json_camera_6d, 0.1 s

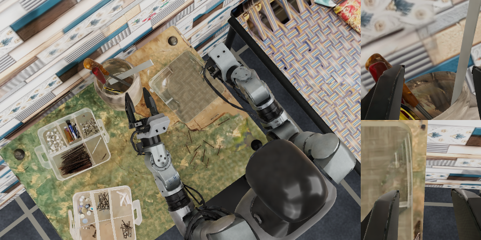R 92 -166 1253, -49 -40 78, 75 -65 14, 31. L -108 -64 1079, -29 -96 -2, 84 -27 47, 42. Camera 1258, 1 -18 -98
{"right": {"position": [0.092, -0.166, 1.253], "rotation": [-0.448, -0.650, -0.614, 0.749, -0.648, 0.140], "gripper": 0.031}, "left": {"position": [-0.108, -0.064, 1.079], "rotation": [0.452, -0.114, -0.885, 0.844, -0.266, 0.466], "gripper": 0.042}}

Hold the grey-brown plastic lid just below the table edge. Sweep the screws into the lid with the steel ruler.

{"right": {"position": [0.085, -0.168, 1.245], "rotation": [-0.446, -0.634, -0.632, 0.741, -0.657, 0.136], "gripper": 0.030}, "left": {"position": [-0.106, -0.067, 1.072], "rotation": [0.452, -0.091, -0.887, 0.847, -0.269, 0.459], "gripper": 0.041}}
